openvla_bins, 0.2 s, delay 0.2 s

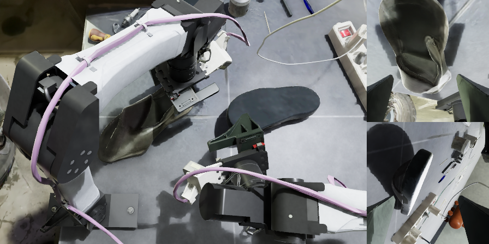R 131 27 613, -18 -60 78, -24 -74 -62, 86. L -32 -60 673, 1 31 95, 52 81 -27, 87. Camera 714, -4 -29 -96

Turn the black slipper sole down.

128 128 128 129 127 128 254 128 128 128 128 128 128 255
